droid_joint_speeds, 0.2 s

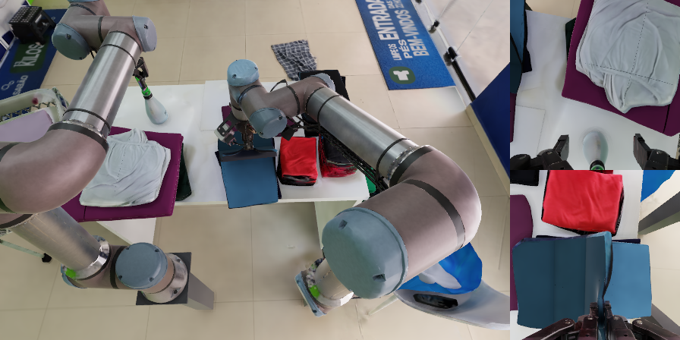R joints 115 -89 107 -108 -90 -68, 374 19 219, -1 0 -100, -100 -8 0, 9. L joints 86 -82 85 -92 -90 -14, 557 399 313, -1 0 -100, -18 98 0, 74. Camera -162 -3 1011, 49 0 -87, -3 -100 -1

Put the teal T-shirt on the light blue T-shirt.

[0.14, -0.17, 0.47, -0.30, 0.00, 0.14, 1.00, 0.00, 0.00, 0.00, 0.00, 0.00, 0.00, 0.15]
